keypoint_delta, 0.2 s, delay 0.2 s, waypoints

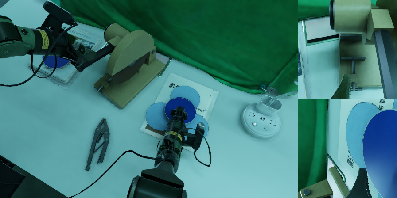R 112 781 350, 24 54 80, -14 84 -53, 56. L -186 516 440, 44 73 52, 76 0 -65, 76. Camera 829, 1 88 47, 100 -1 0

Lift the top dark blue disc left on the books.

R490489480502498502498506498 L447531560493506506519450534
